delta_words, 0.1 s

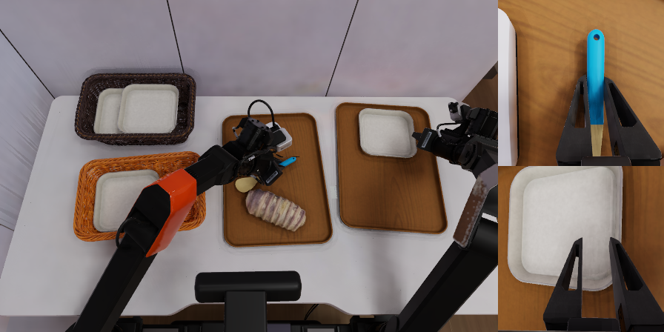R 451 796 480, -23 69 69, 93 37 -6, 20. L 91 840 414, 61 73 29, 49 -7 -87, 13. Camera 860, 1 90 44, 100 -1 0

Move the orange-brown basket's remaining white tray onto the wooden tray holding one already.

R left 33 up 15 near 13 ccw 1 tipleft 1 open 1 L up 26 away 1 tipaway 1 tipright 1 close 13
